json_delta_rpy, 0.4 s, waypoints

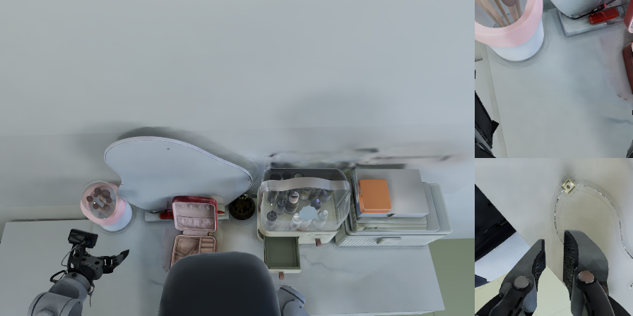R 197 -92 50, 17 25 -96, 83 -56 0, 15. L 353 347 202, 78 -21 -59, -25 -97 1, 121. Camera 76 -31 1299, 45 -1 -89, -3 -100 0

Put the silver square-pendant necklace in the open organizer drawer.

{"right": {"position": {"x": 1.6, "y": 3.8, "z": -7.6}, "rotation": {"roll": 0.0, "pitch": 0.3, "yaw": 0.7}, "grip": 0.11}}
